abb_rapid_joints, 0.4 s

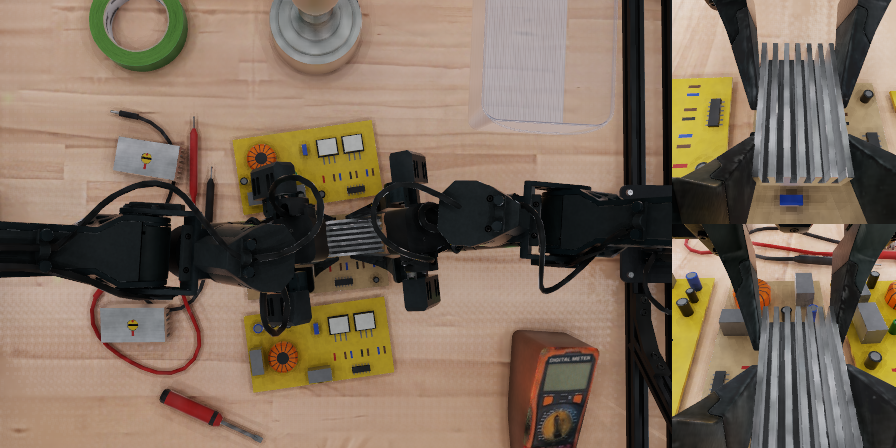R joints -4 100 28 40 -8 -5, 0 -62 53, -9 84 -53, 99 10 -2, 44. L joints -3 112 57 13 -6 -8, -4 -23 50, 7 -73 -68, -99 -11 1, 44. Camera -4 -11 704, 3 -4 -100, 1 -100 4
T_ROB_R: MoveAbsJ [-3.7,99.8,27.7,39.7,-8.4,-5.5], vmax, fine, tool0;
T_ROB_R: g_MoveTo 44.0;
T_ROB_L: MoveAbsJ [-2.7,112.3,57.0,12.6,-5.8,-8.4], vmax, fine, tool0;
T_ROB_L: g_MoveTo 44.1;

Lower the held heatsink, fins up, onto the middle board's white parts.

T_ROB_R: MoveAbsJ [-5.0,103.6,26.5,44.9,-9.8,-6.3], vmax, fine, tool0;
T_ROB_R: g_MoveTo 0.0;
T_ROB_L: MoveAbsJ [-2.1,115.2,57.2,14.8,-5.6,-8.2], vmax, fine, tool0;
T_ROB_L: g_MoveTo 0.0;
